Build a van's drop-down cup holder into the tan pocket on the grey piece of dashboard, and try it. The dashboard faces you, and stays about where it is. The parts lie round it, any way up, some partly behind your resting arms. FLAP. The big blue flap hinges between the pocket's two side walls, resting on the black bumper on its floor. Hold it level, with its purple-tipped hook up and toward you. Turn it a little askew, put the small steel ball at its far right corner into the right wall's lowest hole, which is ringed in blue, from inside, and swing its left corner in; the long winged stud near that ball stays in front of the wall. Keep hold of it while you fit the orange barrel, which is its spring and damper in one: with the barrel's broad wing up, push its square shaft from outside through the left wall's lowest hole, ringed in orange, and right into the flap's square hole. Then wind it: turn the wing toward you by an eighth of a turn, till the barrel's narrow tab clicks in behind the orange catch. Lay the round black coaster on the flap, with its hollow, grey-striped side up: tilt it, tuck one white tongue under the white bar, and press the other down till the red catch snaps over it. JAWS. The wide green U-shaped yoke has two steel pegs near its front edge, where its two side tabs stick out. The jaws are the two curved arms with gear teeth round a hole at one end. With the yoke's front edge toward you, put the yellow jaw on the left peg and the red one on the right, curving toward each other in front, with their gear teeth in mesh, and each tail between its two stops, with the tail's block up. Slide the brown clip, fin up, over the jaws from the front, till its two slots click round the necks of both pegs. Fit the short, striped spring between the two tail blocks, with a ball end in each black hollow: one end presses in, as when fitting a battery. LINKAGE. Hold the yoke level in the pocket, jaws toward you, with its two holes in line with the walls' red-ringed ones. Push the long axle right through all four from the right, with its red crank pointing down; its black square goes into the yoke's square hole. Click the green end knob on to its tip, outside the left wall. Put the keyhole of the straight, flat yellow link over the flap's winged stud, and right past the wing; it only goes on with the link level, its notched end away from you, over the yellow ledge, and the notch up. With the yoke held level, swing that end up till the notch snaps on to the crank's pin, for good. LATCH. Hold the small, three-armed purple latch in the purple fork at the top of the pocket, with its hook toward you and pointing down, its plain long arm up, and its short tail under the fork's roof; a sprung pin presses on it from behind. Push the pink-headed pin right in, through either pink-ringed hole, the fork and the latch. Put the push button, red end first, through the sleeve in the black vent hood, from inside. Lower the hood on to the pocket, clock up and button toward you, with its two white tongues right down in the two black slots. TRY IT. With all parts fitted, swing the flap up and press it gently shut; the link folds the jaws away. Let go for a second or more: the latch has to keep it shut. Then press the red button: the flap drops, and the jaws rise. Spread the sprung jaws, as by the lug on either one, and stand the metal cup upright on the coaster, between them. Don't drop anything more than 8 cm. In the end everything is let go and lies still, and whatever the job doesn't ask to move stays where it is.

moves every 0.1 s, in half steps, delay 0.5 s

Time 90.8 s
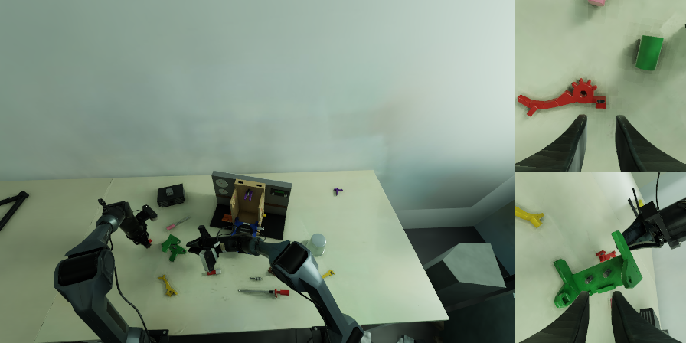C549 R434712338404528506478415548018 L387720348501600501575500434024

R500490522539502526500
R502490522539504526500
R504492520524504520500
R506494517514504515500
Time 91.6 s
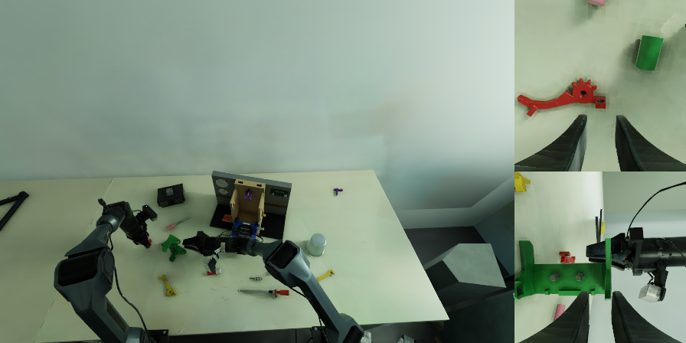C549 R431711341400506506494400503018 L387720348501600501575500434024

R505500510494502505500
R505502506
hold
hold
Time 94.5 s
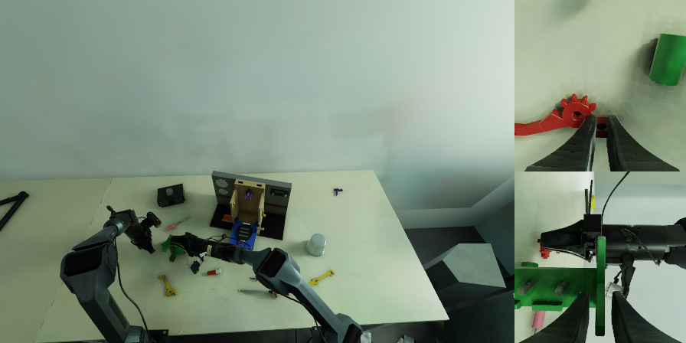C549 R419709344403502522498400500018 L387732348501600500575500434011

L500482500
L500464500
L500466500
R502486500 L500446498
R502472500500500496495 L500430498
R502468500 L500440500
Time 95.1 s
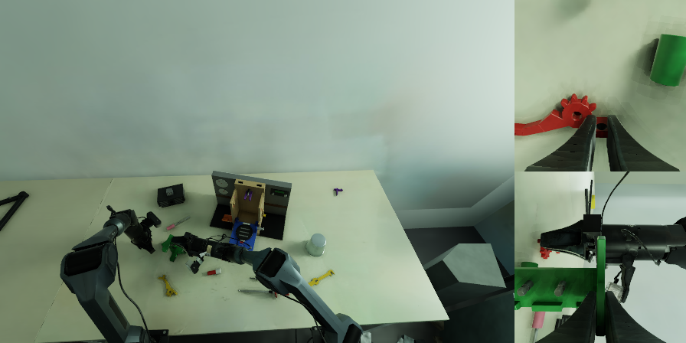C549 R419709344403502522498400500006 L387732348501600500575500434011

R502464498 L500460500
R502470496 L502478498
R502478496 L502484498
R502484496 L500484498
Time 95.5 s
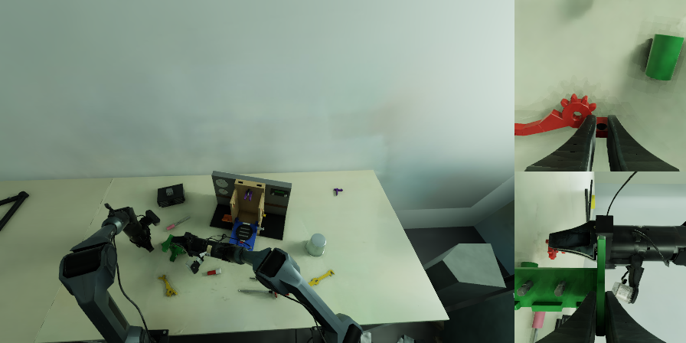C549 R419709344403502523498400501006 L387727348501600500575499434011

R502486496 L500486498
R502484496 L500486500
R502484496 L500488500
R502486496 L500494500
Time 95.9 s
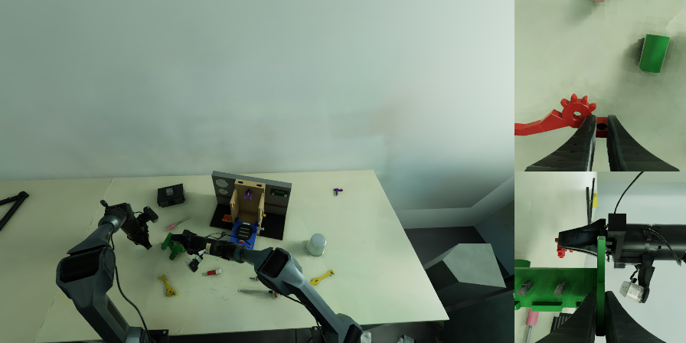C549 R419706344403504523496400501006 L387723348501600500575499434011

R502490498
R502496498
hold
hold
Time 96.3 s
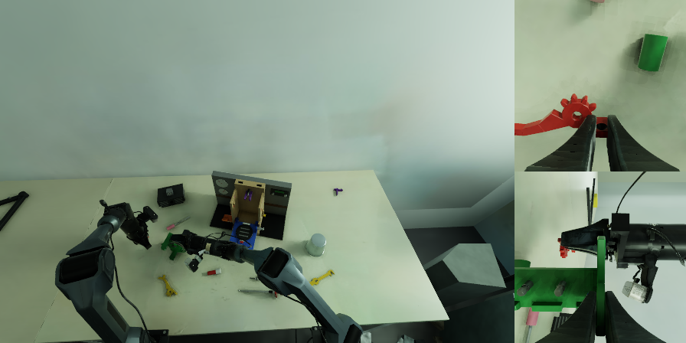C549 R419706344403504523496400501006 L387722348501600500575500434011

hold
hold
R502480498498502496495
R506462495495506492495
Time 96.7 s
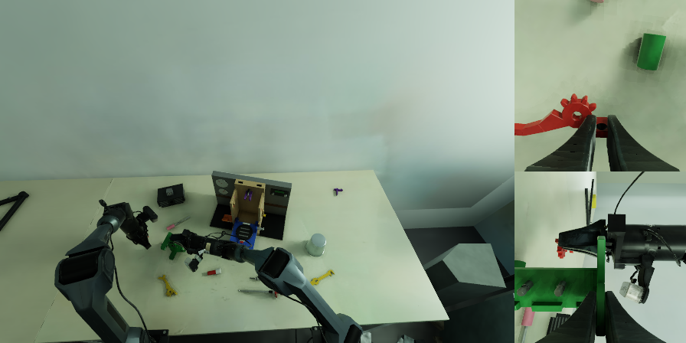C549 R420705344403504523496400501006 L387721348501600500575500434011

R517436492488514483495
R527418489482520478495
R532444503475526472495
R534478519473532471495
R533522529471534469495
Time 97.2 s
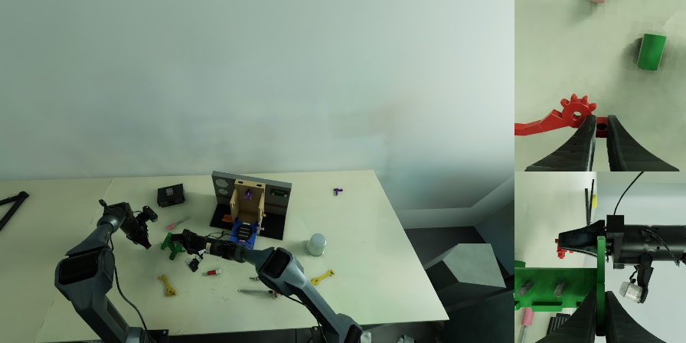C549 R420702343403505523495400502006 L387721348501600500575500434011

R535548531468534465495
R539552526466532465495
R540544520467532469495
R539530510467532471495
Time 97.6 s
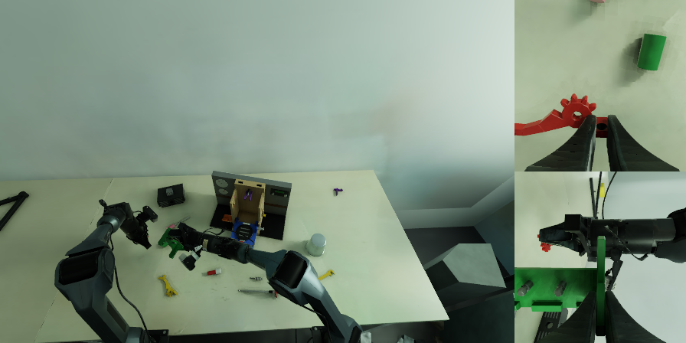C549 R423690342407517531485402510006 L387721348501600500575500434011

R540526502467530473495
R544526493467528471495
R547526487465528471495
R550526477465526471495
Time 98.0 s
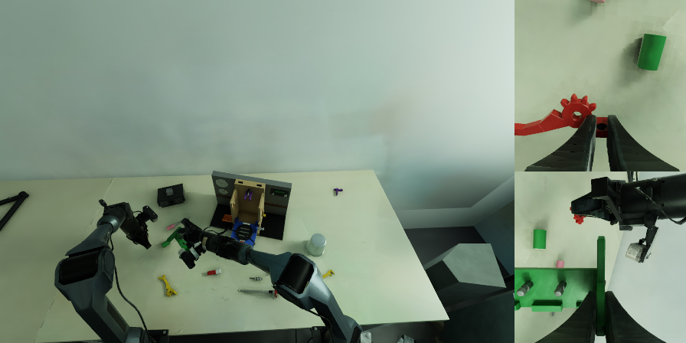C549 R431697346421543543469411532006 L387721348501600500575500434011

R553524468463524472495
R554520458463522470495
R555516450463522470495
R556512442463520470495
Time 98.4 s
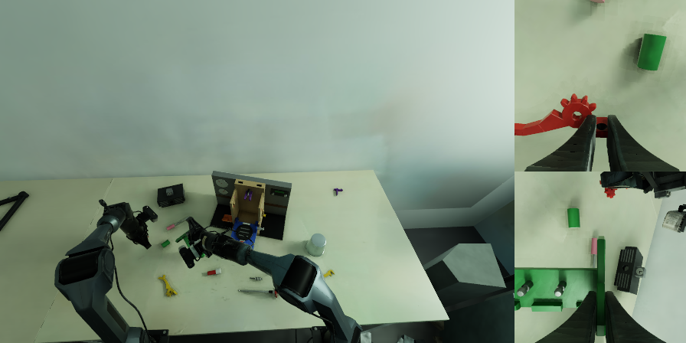C549 R437701346435560546463422550006 L387721348501600500575500434011

R558510436461520470495
R559504432461518470495
R559500428461516470495
R541496446472510479495
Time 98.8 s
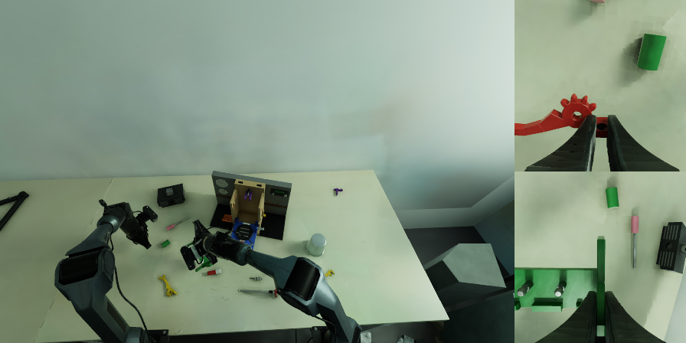C549 R446705341452578540460440569006 L387721348501600500575500434011

R539506448473508477495
R543518445469508475495
R543544449469508475495
R538568458471506475495
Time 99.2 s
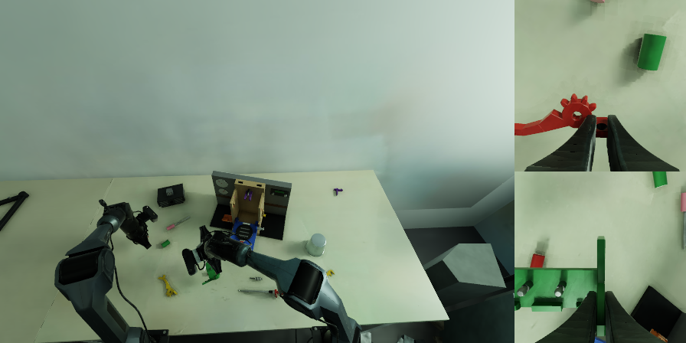C549 R455706331469591527460462584006 L387721348501600500575500434011

R533580470476506478495
R534596474478506478495
R532600481480506480495
R527588487484506484495
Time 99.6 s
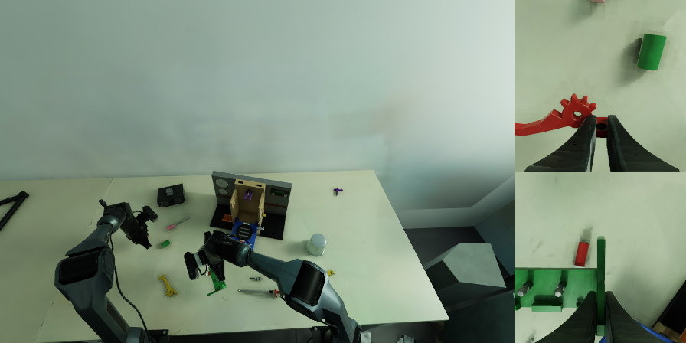C549 R462707322482598512462482590006 L387721348501600500575500434011

R519570494489504489495
R514552497491502493495
R510536499493502495495
R510524499495500494495
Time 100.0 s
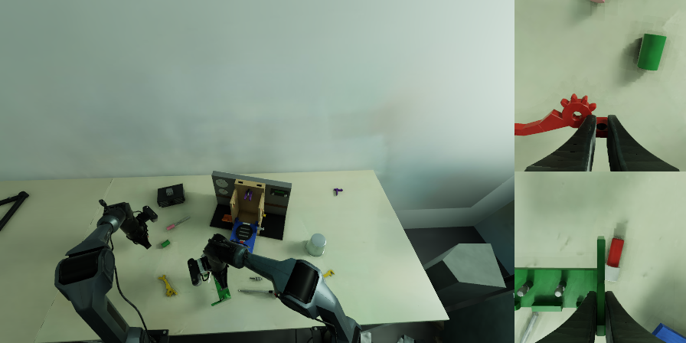C549 R465719317491600503463494593006 L387721348501600500575500434011

R512520497495500494495
R512518497495500494495
R512518497495500494495
R512516497495500494495
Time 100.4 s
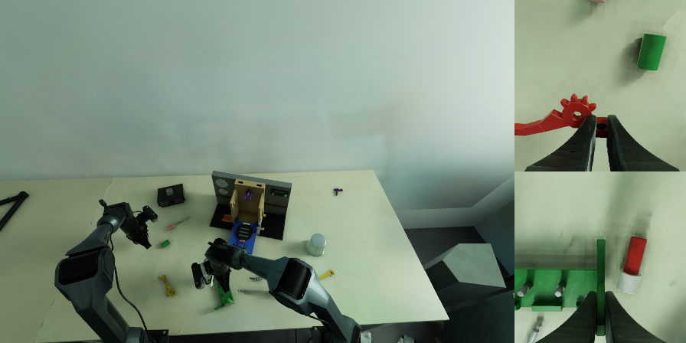C549 R466726317494600500464498593006 L387721348501600500575500434011

R512514497495500494514
R510510497496500496514
R506504499498500498510
R504502500
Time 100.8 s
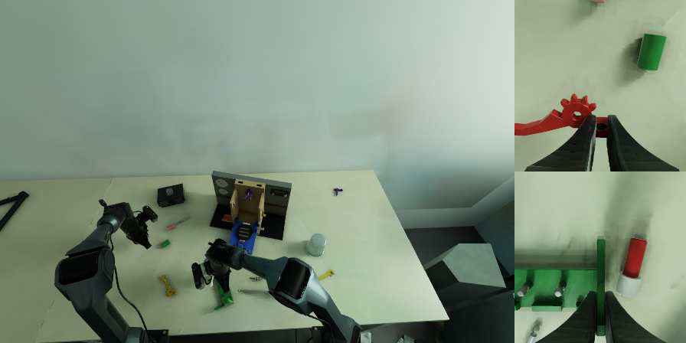C549 R466727317494600500464498593006 L387721348501600500575500434011

hold
hold
hold
hold
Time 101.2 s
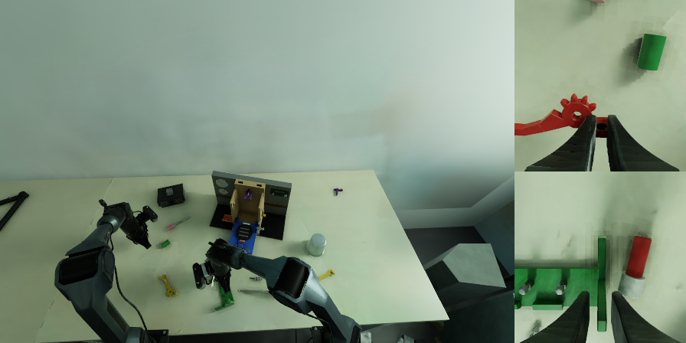C549 R467728317495600498465500594018 L387721348501600500575500434011

R502480500
R504460500
R502438502
R496416504
R493430507
R493456507
R494476505
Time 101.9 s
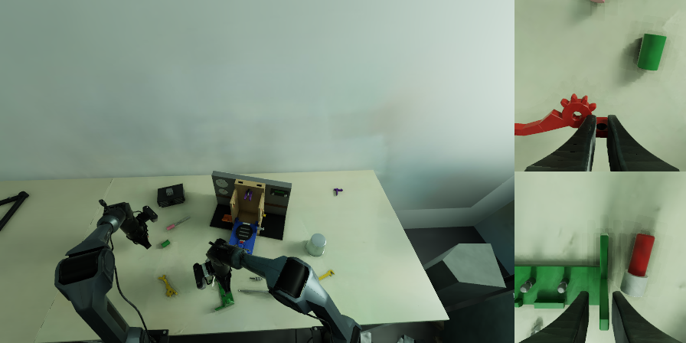C549 R469728316497600497464502593018 L387721348501600500575500434011

R494482505
R492482505
R494482505
R494484505
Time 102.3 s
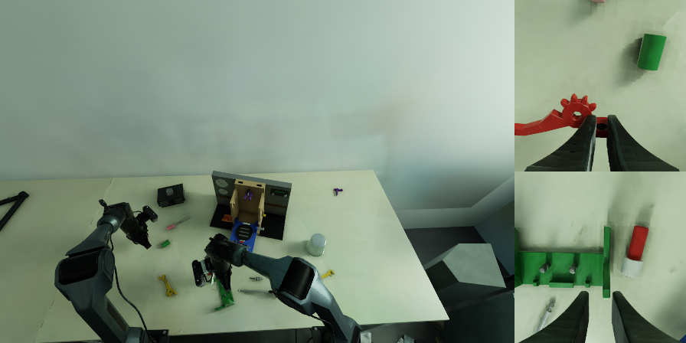C549 R469720316497600497464502593018 L387721348501600500575500434011

R494488505
R496494502
hold
hold
hold
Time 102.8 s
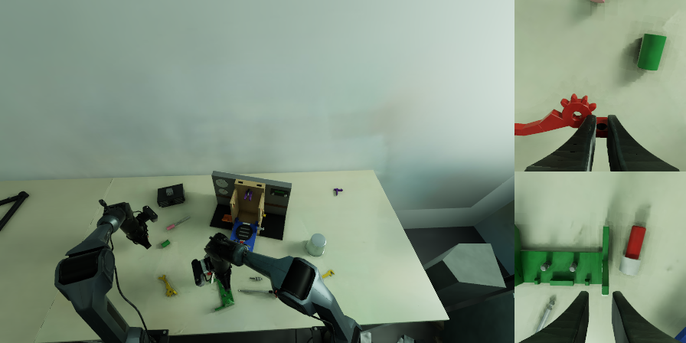C549 R468719316496600497464501593018 L387721348501600500575500434011

R504500502498506498500
R510500501498512498500
R520502502496526496500
R528504503493538495500
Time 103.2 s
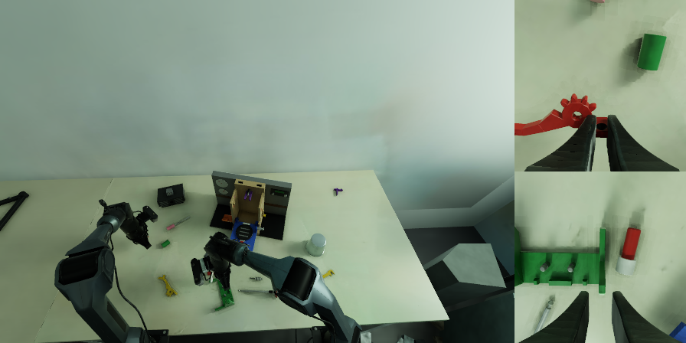C549 R468718317495600498464500593018 L387721348501600500575500434011

R536508502491546493500
R540510500489550491500
R540510498487550491500
R540508498487550493500
R540508496487550493500
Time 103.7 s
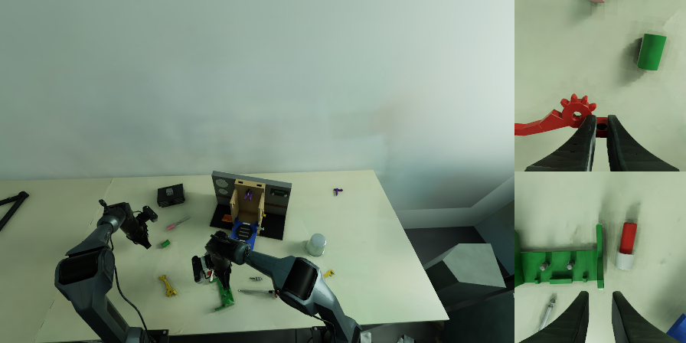C549 R470717318495600498475501597018 L387721348501600500575500434011

R540508496489552493500
R540508496489552491500 L523498488500492500490
R540508496487552491500 L548498475500484500490
R534508497489544493500 L571500463498476498490
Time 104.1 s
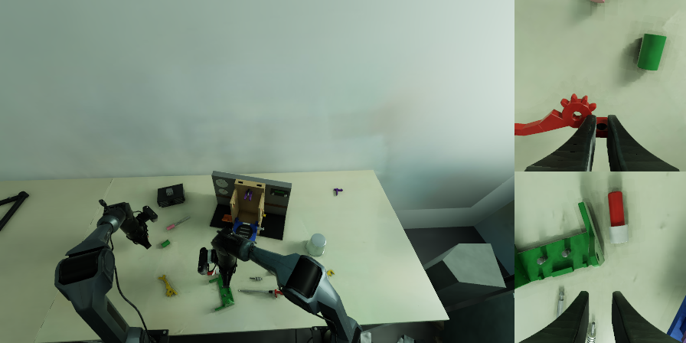C549 R476717319498600494503506600018 L387721348501600500575500434011

R530508495489538495500 L580504458498474498490
R528508495491534495500 L582504457498472498490
R519508494492524497500 L561504470500478500490
R519508494494524497500 L559504470500478500490
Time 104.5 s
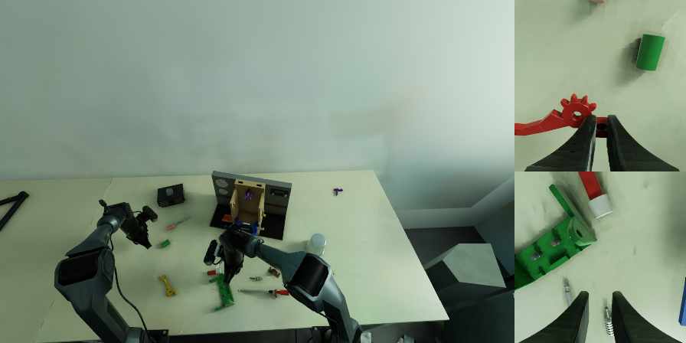C549 R481717320499599490532510594018 L389720346500600500578500437011

R521508494491526495500 L567504465500476498490
R524508496491530495500 L576504458500472498490
R520508496494524497500 L559504466498478498490
R521508494494524497500 L561504468498478498490
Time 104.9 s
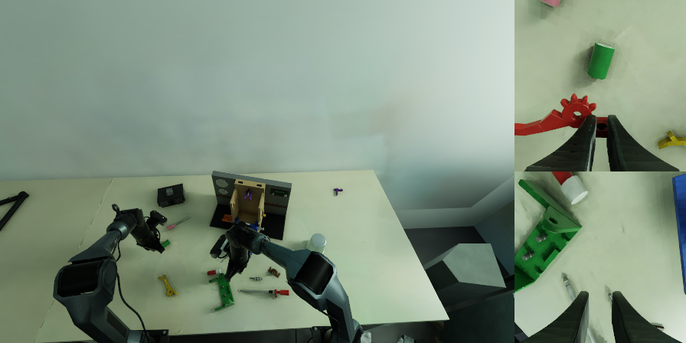C549 R485717320499599487548512587018 L400720341500600499585500447011

R521508494492526497500 L569504465500474498490
R522508496491530495500 L580504458500472498490
R518506496494524497500 L561504466500478498490
R520506496494524497500 L561504466498476498490
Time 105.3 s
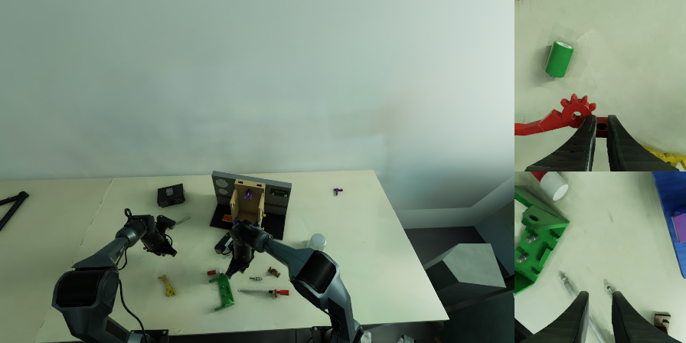C549 R488718321499599484562513578018 L412720335500600500591500460011

R521508494494528497500 L567504463498474498490
R524508496491532495500 L578504456498470498490
R518508496494524497500 L561504464498476498490
R516508496494524497500 L561504464500476498490
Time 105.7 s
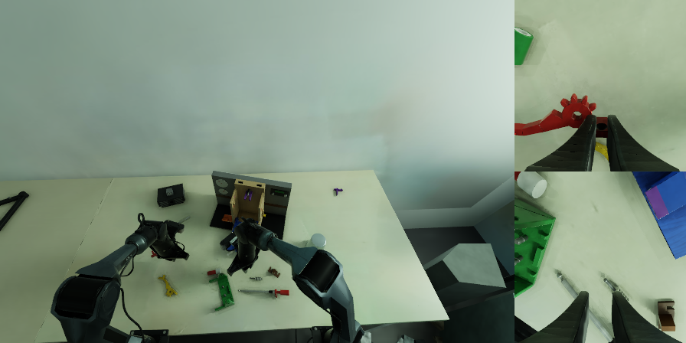C549 R491718321498598482572514568018 L423719330500600500596500471011

R520508496494526497500 L566504461500474498490
R522508496492530497500 L578504456498470496490
R518508496494524497500 L559506464498476498490
R516508496494524497500 L559504464498476498490
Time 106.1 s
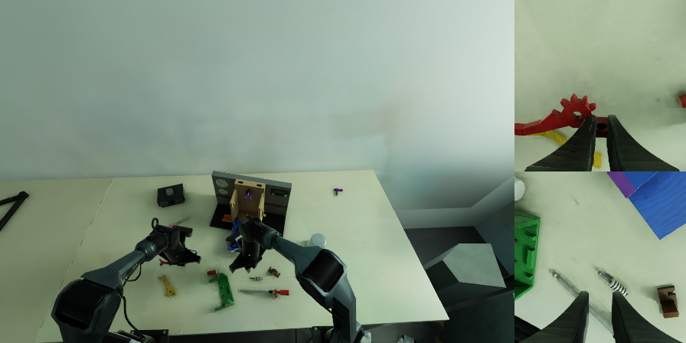C549 R494718321498598480581514558018 L432719325499600500598501483011

R518508496494528497500 L566504461498474498490
R522508498494532497500 L576504456498470498490
R518508498494524499500 L559504466498476498490
R516508498496524498500 L561504466498476498490
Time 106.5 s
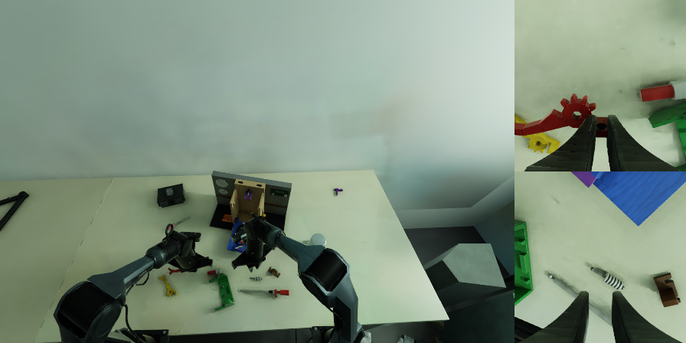C549 R497718321496597477589514544018 L444719319500600500600500497011

R516508498494526497500 L569506463496474498490
R520508498494532497500 L578506458496470498490
R516508498496526496500 L559506466496476498490
R518508496494526497500 L559508464496476500490
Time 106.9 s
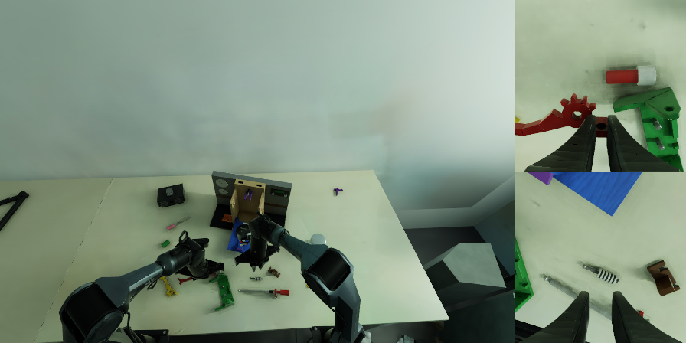C549 R500718322495597476594513532018 L453719314500600501600500509011

R520508498494530497500 L564512461496474500490
R522508498494532497500 L568512457496472500490
R526508499492540497500 L545526467496480500490
R528508501491546495500 L524538479496488502490
